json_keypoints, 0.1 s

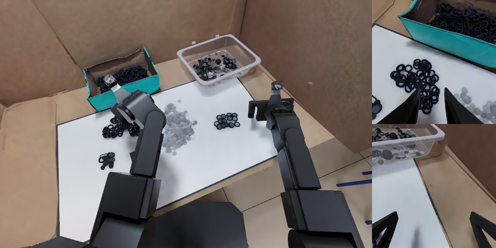R 604 -279 77, 84 -10 -53, -3 -99 14, 99. L 547 232 123, 48 51 -72, 73 -68 1, 33. Base. Camera 216 23 590, 50 0 -87, 0 -100 0
{"right": {"points": [503.2, -266.7, 140.7, 606.1, -219.9, 68.8, 602.6, -337.8, 86.0]}, "left": {"points": [489.3, 171.1, 209.0, 566.2, 214.0, 123.3, 527.4, 250.0, 122.8]}, "base": [0.0, 0.0, 0.000]}

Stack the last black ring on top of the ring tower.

{"right": {"points": [503.2, -266.7, 140.7, 606.2, -219.9, 69.0, 602.7, -337.9, 86.1]}, "left": {"points": [474.8, 148.5, 190.7, 552.0, 194.7, 106.9, 511.5, 229.1, 105.5]}}
